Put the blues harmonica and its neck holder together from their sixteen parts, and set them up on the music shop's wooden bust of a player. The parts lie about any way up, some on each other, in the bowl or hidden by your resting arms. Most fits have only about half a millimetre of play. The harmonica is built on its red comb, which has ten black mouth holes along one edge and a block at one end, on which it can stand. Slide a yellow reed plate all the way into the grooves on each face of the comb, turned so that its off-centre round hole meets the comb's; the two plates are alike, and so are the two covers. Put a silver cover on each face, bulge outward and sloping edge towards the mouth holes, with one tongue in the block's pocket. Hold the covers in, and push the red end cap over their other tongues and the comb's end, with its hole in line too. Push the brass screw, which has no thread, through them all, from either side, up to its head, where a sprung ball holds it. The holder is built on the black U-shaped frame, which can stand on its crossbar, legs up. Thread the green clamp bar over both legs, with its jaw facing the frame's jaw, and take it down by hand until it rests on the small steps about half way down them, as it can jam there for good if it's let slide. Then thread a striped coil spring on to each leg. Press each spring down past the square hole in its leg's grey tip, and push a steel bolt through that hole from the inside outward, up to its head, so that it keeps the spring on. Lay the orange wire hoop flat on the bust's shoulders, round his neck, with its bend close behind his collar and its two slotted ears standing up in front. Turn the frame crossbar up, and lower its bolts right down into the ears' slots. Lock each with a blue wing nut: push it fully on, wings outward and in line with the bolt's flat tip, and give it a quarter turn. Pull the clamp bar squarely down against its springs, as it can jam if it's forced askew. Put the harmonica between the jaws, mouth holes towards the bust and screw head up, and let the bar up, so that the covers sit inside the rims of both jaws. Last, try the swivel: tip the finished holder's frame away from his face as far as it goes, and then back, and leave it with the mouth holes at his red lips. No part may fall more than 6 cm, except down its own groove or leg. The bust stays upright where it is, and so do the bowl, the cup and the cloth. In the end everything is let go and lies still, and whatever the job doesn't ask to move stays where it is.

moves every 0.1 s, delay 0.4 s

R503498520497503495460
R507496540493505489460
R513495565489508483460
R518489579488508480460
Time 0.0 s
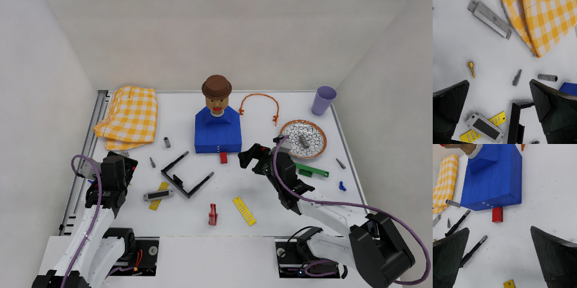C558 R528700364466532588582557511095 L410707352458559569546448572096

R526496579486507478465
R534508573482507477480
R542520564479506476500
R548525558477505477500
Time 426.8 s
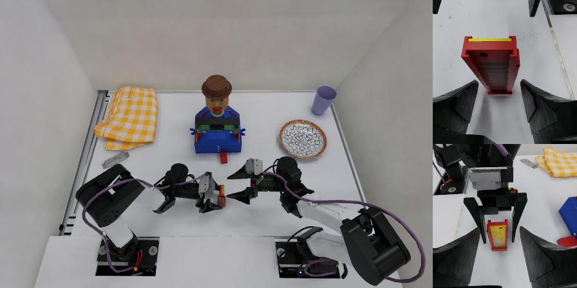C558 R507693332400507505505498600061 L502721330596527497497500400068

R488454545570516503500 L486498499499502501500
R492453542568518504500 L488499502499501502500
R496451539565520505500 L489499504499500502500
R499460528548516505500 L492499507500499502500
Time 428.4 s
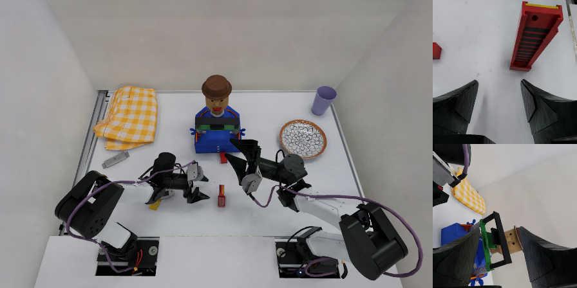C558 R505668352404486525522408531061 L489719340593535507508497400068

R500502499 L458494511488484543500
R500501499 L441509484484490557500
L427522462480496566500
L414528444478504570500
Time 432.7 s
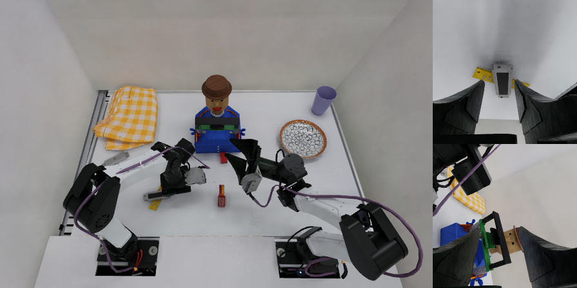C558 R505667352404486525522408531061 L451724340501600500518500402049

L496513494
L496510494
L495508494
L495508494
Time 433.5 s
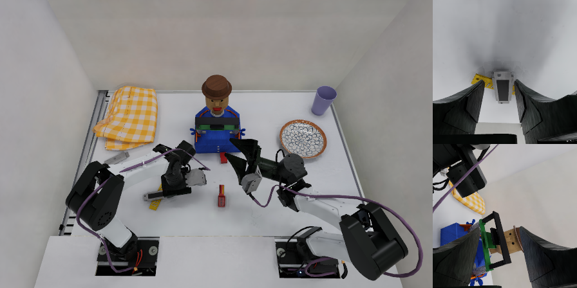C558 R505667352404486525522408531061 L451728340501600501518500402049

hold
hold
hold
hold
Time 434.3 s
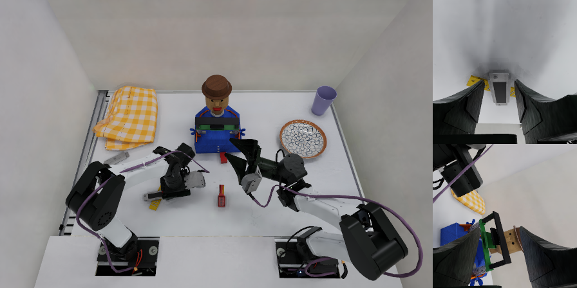C558 R505667352404486525522408531061 L450729338500600500518500402049

L500500499500500500467
L500500500500500500467
L500500500500500500467
hold
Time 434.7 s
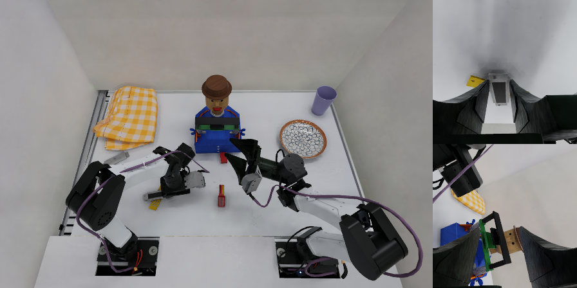C558 R505667352404486525522408531061 L450730338500600500518500402034

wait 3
L500488500
L500476500
L514464506503505491490
L530452515508511481490
L552440525516521467490
L567434528520530457490
L575428527525537453490
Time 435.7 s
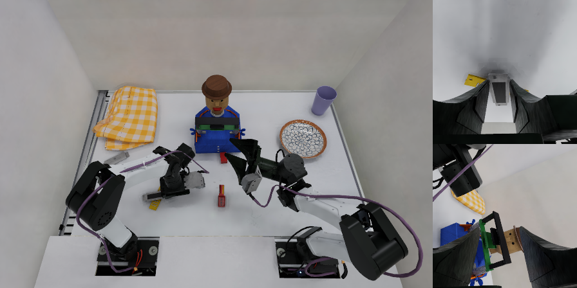C558 R505667352404486525522408531061 L449729338499600498518498402034

L579422527530542451490
L578412523536544451490
L576404519541545451490
L567397509546545453490
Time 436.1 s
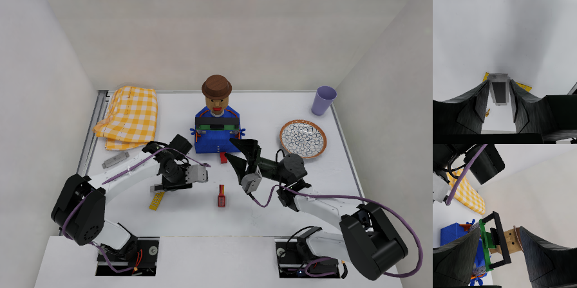C558 R505667352404486525522408531061 L460716342523597507503506400034

L559395500549545455490
L547401488551544459490
L538405479552542462490
L534423477544534469490
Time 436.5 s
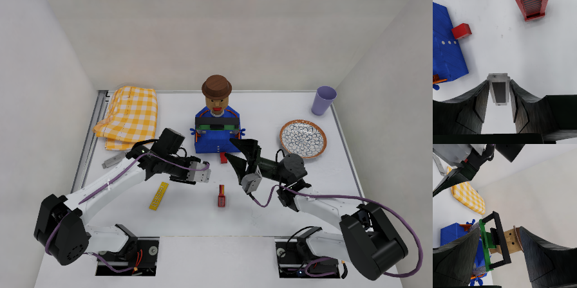C558 R505667352404486525522408532061 L478697346564575513476536410034

L533436476536527475490
L525454483526518482490
L517466488518512488490
L508474494513507491490
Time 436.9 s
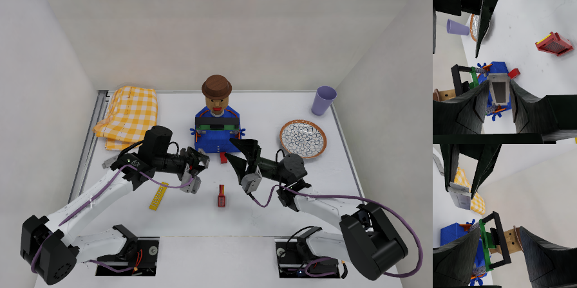C558 R505667352404486525522408532061 L491675343590543507469575442034

L504476496510505492490
L504478495509505493490
L503480495508505493490
L502482495507504494490
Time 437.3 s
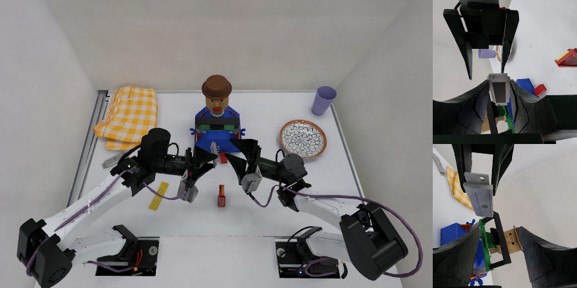C558 R505667352404486525522408532061 L497667340595530500472588462034

L501487496505503496490
L500493498503501498490
hold
L500502502
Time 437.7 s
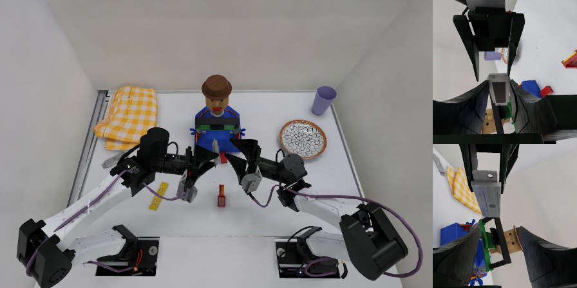C558 R505667352404486525522408532061 L498664339596526499475591467034

L500503502
L500503501
L500503501
L500503501
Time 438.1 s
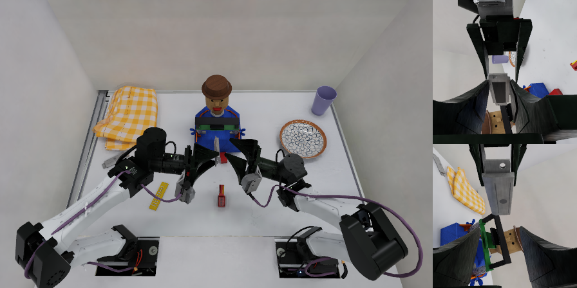C558 R505667352404486525522408532061 L498661338597523498477593471034

L500503501
L500503502
L500503501
L500503502
L500503501
L499502501
L500502501
L500502501
L500502501
hold
R498498495
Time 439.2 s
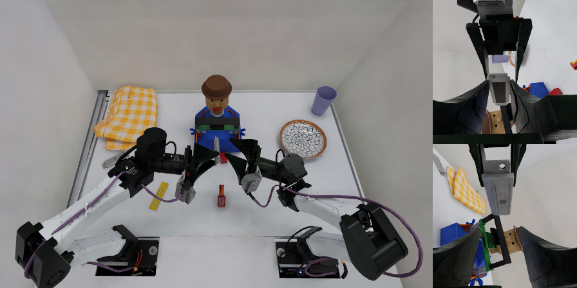C558 R505667352404486525522408532061 L498661338597523498477593471034

R496495490500500499500
R495493486500500498500
R494493485500501496500
R496499492499502496500
R497504499498502496500
R494505506498502497500
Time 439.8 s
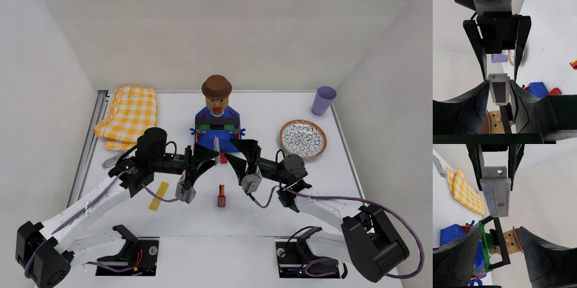C558 R505666350404485525522408531061 L498662339597524498477593471034

R489503507499502498500
R485499507
R483498507
R484496508
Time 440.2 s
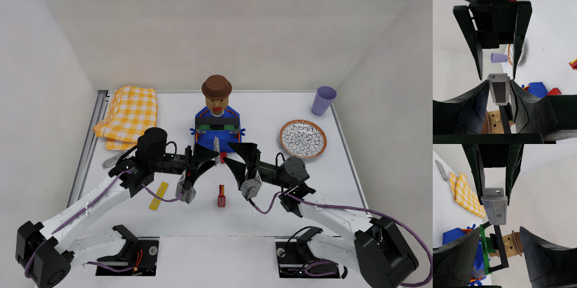C558 R504664346404487524520407532061 L498662339597524498477593471034

R484496508
R488496507
R493496505
R497495504503502500500
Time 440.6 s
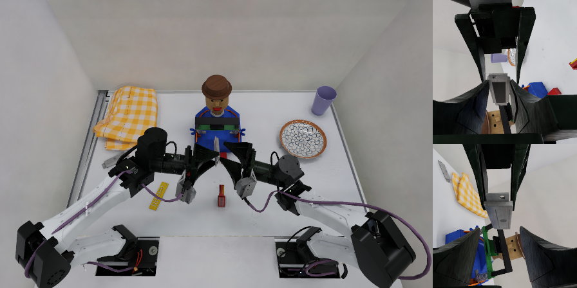C558 R500665347404489524519408533061 L498662339597524498477593471034

R497495503
R497495502
R497495502
R497496502
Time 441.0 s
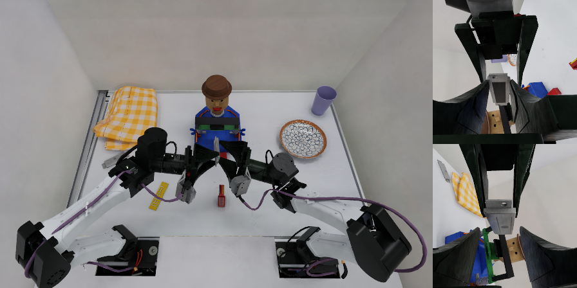C558 R497665348404489525519408534061 L498662339597524498477593471034

R498498502
hold
hold
hold
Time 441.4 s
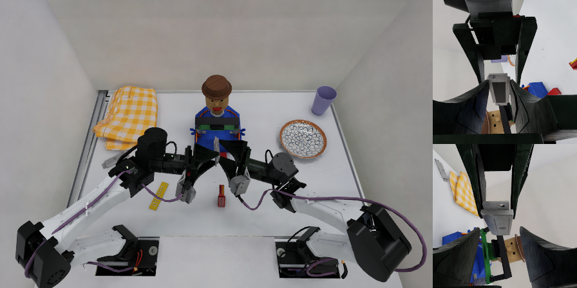C558 R497664349404489525519407532061 L498662339597524498477593471034

hold
R500500499499500500460
R500500499499500500460
R500500500499500500460
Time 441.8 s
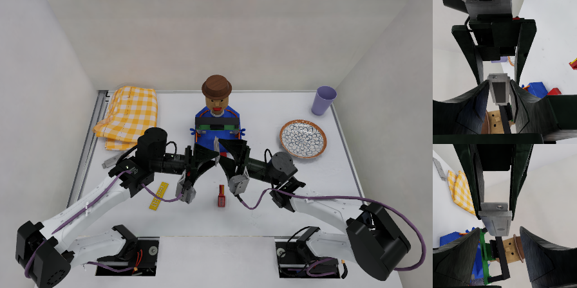C558 R497664349404489526519407531061 L498662339597524498477593471034

R500500500500500500467
R501500500500500500467
R500500500500500500467
R500499500
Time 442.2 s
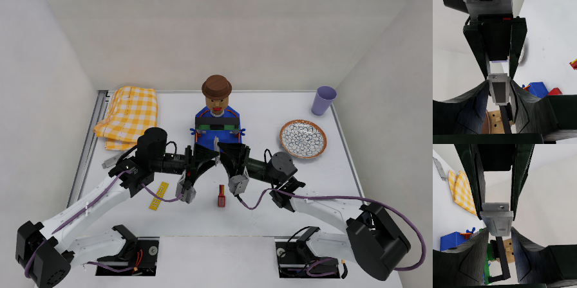C558 R497664349404489526519407531033 L498662339597524498477593471034

R500500500
hold
hold
L500500499499500500529
L500500499499500500529
L500500499499500500528
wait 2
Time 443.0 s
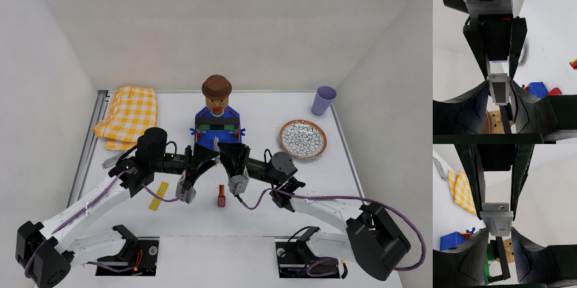C558 R497664349404489526519407531033 L498662339597524498477593471034

hold
hold
hold
hold
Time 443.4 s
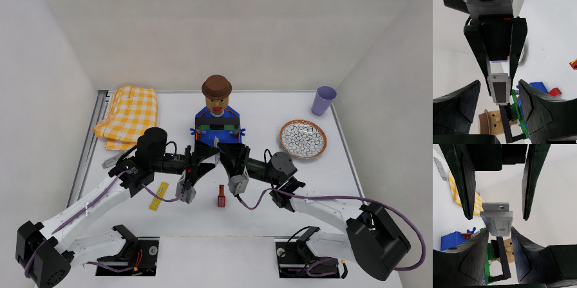C558 R497664349404489526519407532033 L498662339597524498477593470061

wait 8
L486497501
L473495502
L470513509492496501500
L475531515484493501500
R506519501490498496490 L488552513475493501500
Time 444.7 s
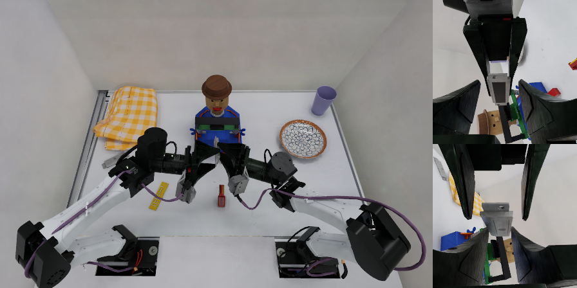C558 R497664349404489526519407532033 L498662338597524498477592470061

R512539503480496492490 L494568514467492501500
R520564498465493488490 L500576510461490499500
R526584491453490486490 L504576506457488497500
R527592475444487486490 L506577494453487496500
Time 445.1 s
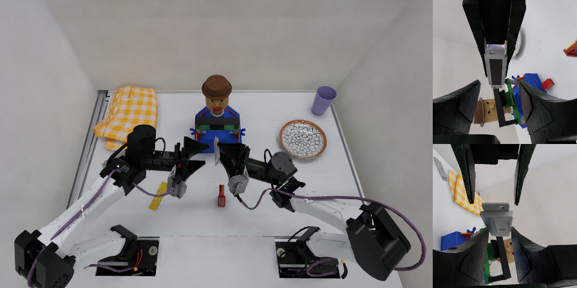C558 R497665349404489526519407532033 L490665342597525502478590461061

R527595462439485488490 L507574486450486495500
R523588451437485491490 L507565474450487495500
R520579446437485493490 L508557466451487494500
R516569440436486495490 L514536472463490494500
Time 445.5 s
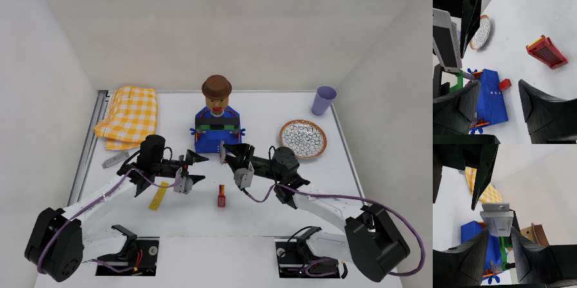C558 R502675352403501526513416553033 L489691344595530501481564426061

R515561438436487497490 L520520482475492494500
R503552445449489498490 L518501497490493494500
R491545455462491499490 L512493506499494495500
R490530467476493500490 L504493508502495496500
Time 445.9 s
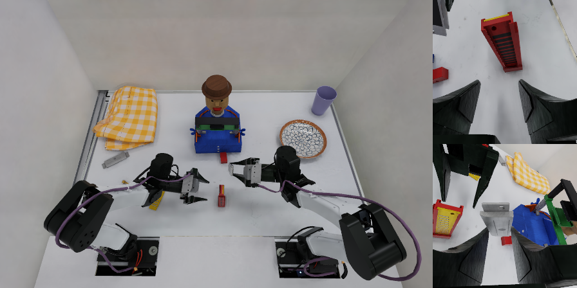C558 R509695345402517513503451587033 L489717333595531495490515402061

R493515476486495501490 L501496506502496498500
R501505484492497501490 L500499504502497499500
R503504486494497501490 L499501503502497500500
R504507485494497500490 L499501502
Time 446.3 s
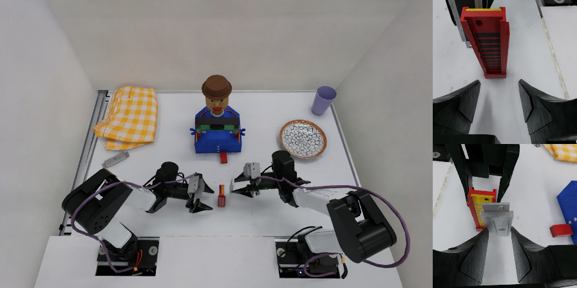C558 R508709335402521499497492600033 L494720328596527494494498400061

R504507485494497500490 L499501501
R504507485495497500490
R502504489496497500490
R501501493498497500490
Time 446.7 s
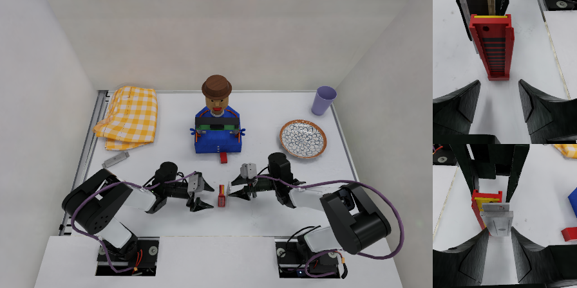C558 R507710334402520497496496600033 L494719330597526496496499400061

R500499497
hold
hold
hold
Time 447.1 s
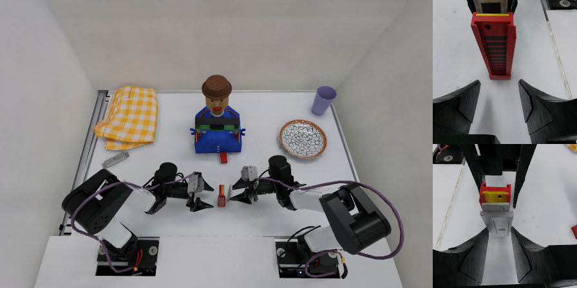C558 R507712331402520494494501600033 L494719330597526498498500400061

hold
R499499502
R499498503
R499498503
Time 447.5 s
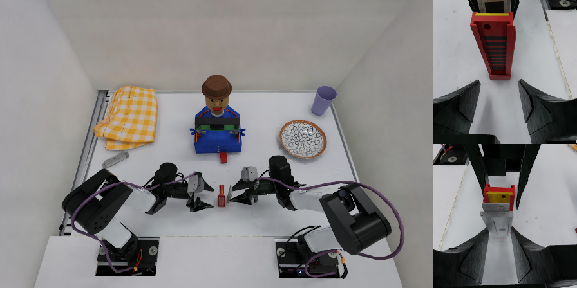C558 R508712330402520493493502600033 L494719330597526498497500400061

R499497503
R499497503
R499497503
R499498503
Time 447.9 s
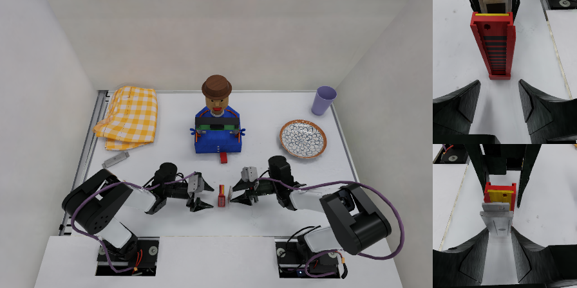C558 R508712329402520492493503600033 L494719330597526498497500400061

hold
hold
hold
hold
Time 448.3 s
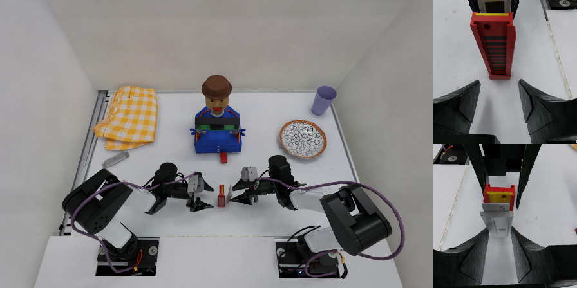C558 R508712330402520492493502600033 L494719330597526498497500400061

R499500503500503501490 L503501500
R497498506501506501490 L506502501500502500500
R496499506501508501490 L509502501
R497502503500508501490 L510503503
R498505501499508500490 L512502505
R500507499498508500490 L514499509
R500507499498509500490 L515496512503498498500
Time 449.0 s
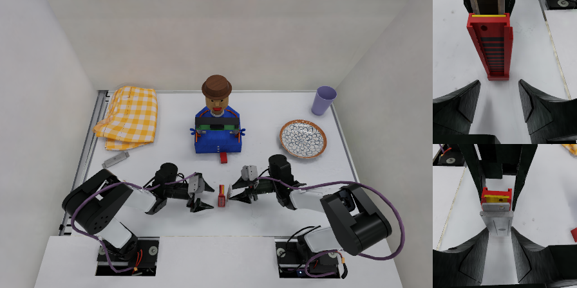C558 R507710331402519494494500600033 L494720329596526496496500400061

R500508499498509500490 L517494514503498497500
R500509497497508499490 L517494514503497497500
R500509496497506499490 L517495514503497497500
R501509496497505499490 L516495513502497498500
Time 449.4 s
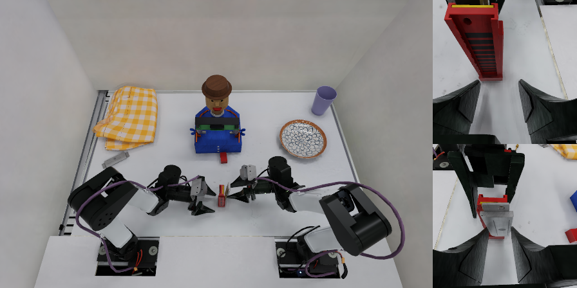C558 R505710332402518499499498600033 L496722326596528493493497400061

R503509496497504499490 L517494513502497497500
R502507496498503499490 L515494512502498497500
R501506495 L514494511502498497500
R501505495 L512494511502499498500
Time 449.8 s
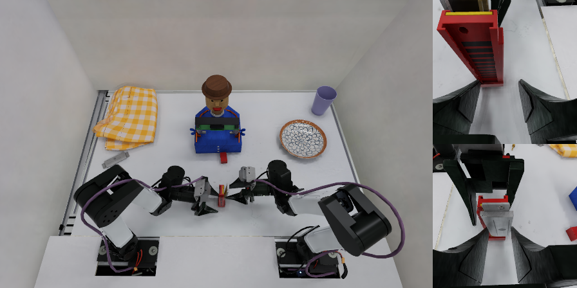C558 R505710332402518503503499600033 L498723327596528493493498400061

R501505494 L512494510
R501505494 L511494510
R500504494 L511494509
R500502495 L509494508
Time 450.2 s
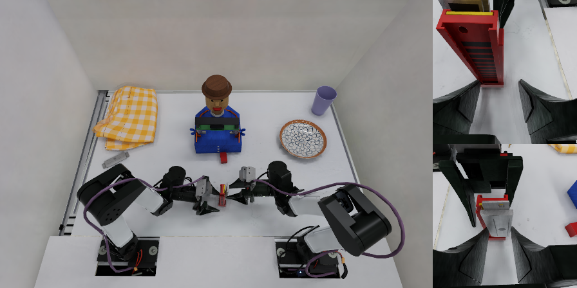C558 R505711332402519506506499600033 L499723327596528495495499400061

R499500498 L507495505
L505495503
L503497502
R501502501 L499499502
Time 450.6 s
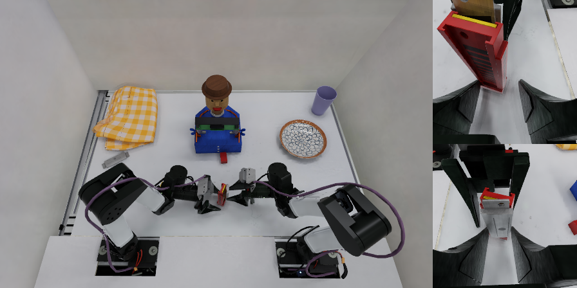C558 R505712331402519506506501600033 L501723329596528496495500400062

R502503501 L498500501
R502503500 L498500501
R502503501 L498501500
R502503501
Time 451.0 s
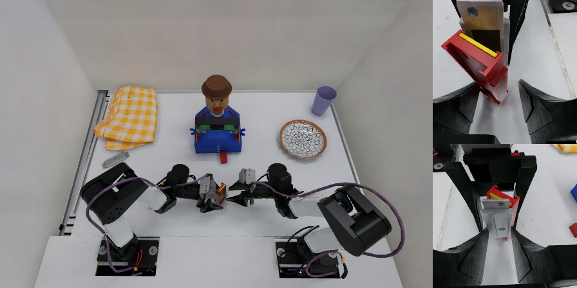C558 R505711331402518505505500600033 L503722329596526495495501400062

R502503501
R502503501 L498501499
R501503500 L498502499
R501503500 L498502499
R501503499 L498502499
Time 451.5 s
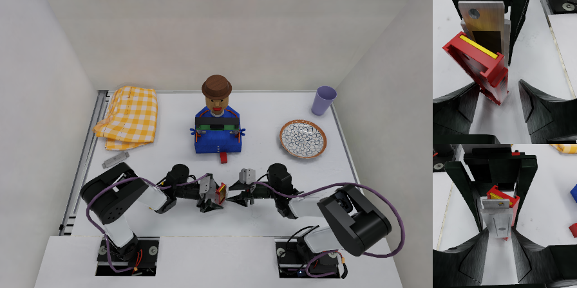C558 R505711330402518505505499600034 L503721330596526495495501400062

R501502500 L498502499
L499502499
L499502499
L499502499
L499502499
hold
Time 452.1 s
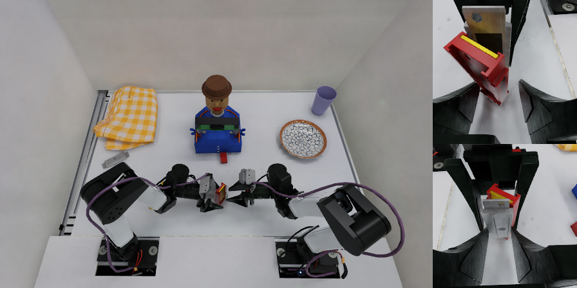C558 R505712330402519505505500600034 L503721330596526495495501400062

L499501499499500500460
L499501499499500500460
L499501499499500500460
L500501499500500500460
